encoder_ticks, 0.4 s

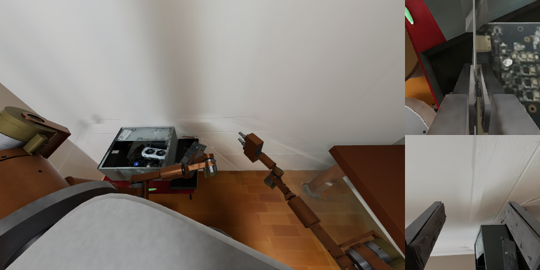R joints 135 -95 -118 -48 137 14 -29, 704 41 276, 64 76 -10, -4 -10 -99, 44. L joints 59 103 -49 -79 10 124 -136, 441 304 166, 5 57 -82, 100 -7 1, 2. Base. Head 23 49. Camera 114 22 919, 60 28 -75, 38 -92 -4
3579,962,703,1505,3608,2211,1720,44,2718,3221,1486,1150,2166,3457,496,2,0,0,2048,2307,2603

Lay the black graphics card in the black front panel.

3579,962,703,1505,3608,2211,1720,44,2723,3221,1489,1170,2130,3464,418,0,0,0,2048,2307,2602
